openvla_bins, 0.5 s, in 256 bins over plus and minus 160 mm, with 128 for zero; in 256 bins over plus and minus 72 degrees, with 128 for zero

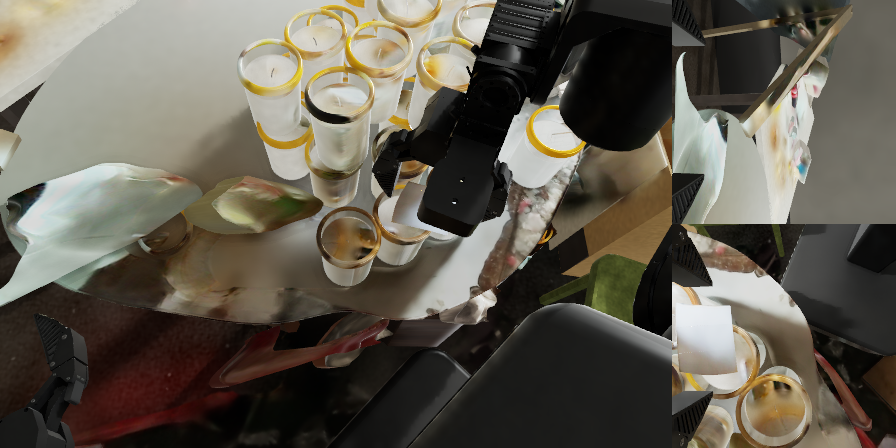R 116 -25 596, -2 42 91, -93 -34 14, 94. L -368 121 507, -56 -61 56, 82 -52 24, 108. Camera 686, 0 -40 -92

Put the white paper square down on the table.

132 128 128 130 130 130 221 128 128 128 128 128 128 255
